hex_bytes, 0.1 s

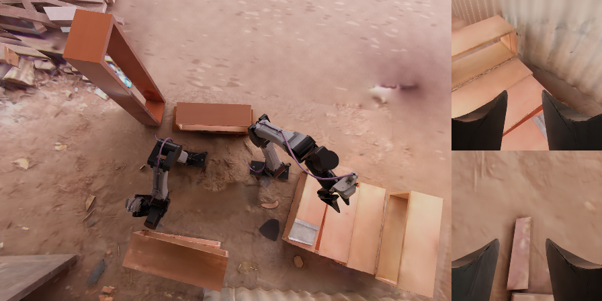R -445 1276 25, -91 41 7, 6 -5 100, 52. L 396 854 13, 58 8 -81, -81 -1 -59, 39. Camera 1340, 0 97 23, 100 0 0

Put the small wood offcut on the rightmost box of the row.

80D8007F980B80180166380B8038097F680A8018F2
